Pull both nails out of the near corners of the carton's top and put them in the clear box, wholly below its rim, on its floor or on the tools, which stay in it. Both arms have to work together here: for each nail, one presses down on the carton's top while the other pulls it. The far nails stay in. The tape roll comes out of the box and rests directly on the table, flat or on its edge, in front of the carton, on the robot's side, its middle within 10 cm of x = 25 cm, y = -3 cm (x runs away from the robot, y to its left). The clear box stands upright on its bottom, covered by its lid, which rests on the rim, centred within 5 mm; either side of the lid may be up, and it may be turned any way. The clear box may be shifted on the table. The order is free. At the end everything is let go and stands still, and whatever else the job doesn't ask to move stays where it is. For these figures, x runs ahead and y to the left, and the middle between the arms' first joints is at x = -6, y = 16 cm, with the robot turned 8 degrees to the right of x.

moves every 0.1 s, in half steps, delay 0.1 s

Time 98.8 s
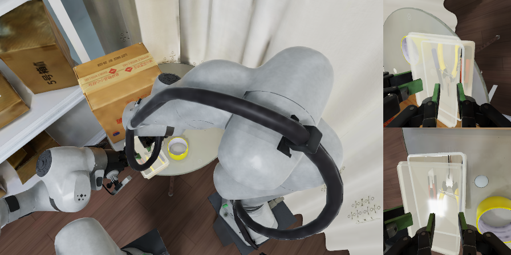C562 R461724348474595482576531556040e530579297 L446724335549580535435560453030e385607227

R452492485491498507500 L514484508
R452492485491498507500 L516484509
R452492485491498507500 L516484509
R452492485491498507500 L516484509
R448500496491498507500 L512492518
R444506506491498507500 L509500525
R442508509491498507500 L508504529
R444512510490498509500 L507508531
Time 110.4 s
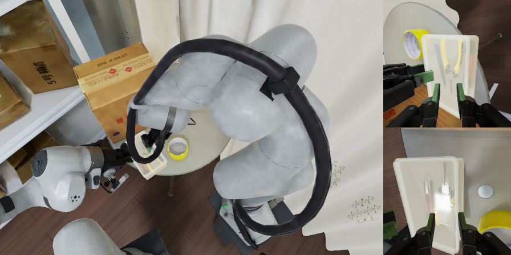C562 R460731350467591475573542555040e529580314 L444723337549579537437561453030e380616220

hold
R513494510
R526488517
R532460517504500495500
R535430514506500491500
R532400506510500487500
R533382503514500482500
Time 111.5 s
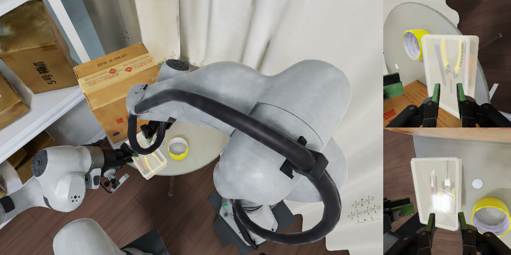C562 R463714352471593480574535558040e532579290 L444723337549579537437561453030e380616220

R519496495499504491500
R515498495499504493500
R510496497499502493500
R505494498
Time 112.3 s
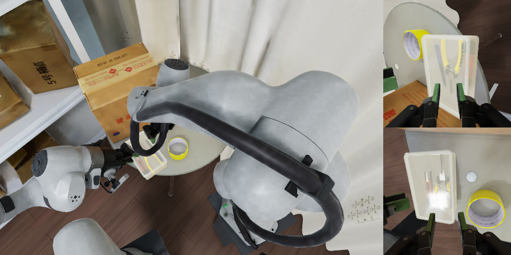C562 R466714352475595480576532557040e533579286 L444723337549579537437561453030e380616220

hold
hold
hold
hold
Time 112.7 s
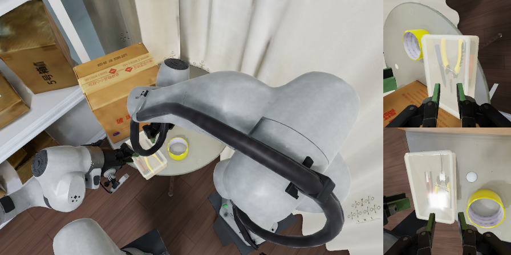C562 R466714352475595480576532557040e533579286 L444723337549579537437561453030e380616220

hold
hold
hold
hold
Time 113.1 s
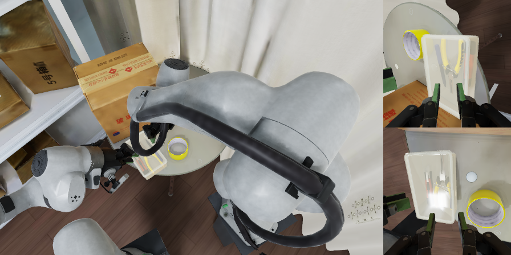C562 R466714352475595480576532557040e533579286 L444723337549579537437561453030e380616220

hold
hold
hold
hold
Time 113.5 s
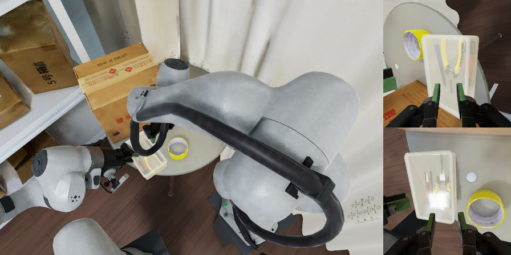C562 R466714352475595480576532557040e533579286 L444723337549579537437561453030e380616220

done
